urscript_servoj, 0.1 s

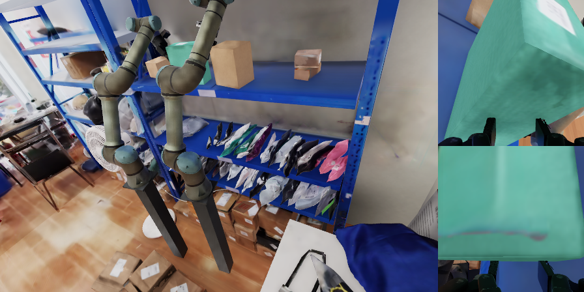R joints 67 -71 26 -24 -74 73, 461 -182 138, -21 40 -89, 96 -10 -27, 43. L joints 79 -67 33 -31 -137 -96, 485 53 133, -43 -66 -61, -86 9 51, 44. Camera -687 -790 470, 70 40 -59, 36 -91 -19
servoj([1.1657, -1.2461, 0.4547, -0.4114, -1.2902, 1.2758]) # right
rq_move(128) # right
servoj([1.3860, -1.1675, 0.5773, -0.5434, -2.3905, -1.6746]) # left
rq_move(128) # left

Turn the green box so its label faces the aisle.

servoj([1.1699, -1.2449, 0.4537, -0.4107, -1.2873, 1.2797]) # right
rq_move(129) # right
servoj([1.3805, -1.1681, 0.5761, -0.5451, -2.3919, -1.6793]) # left
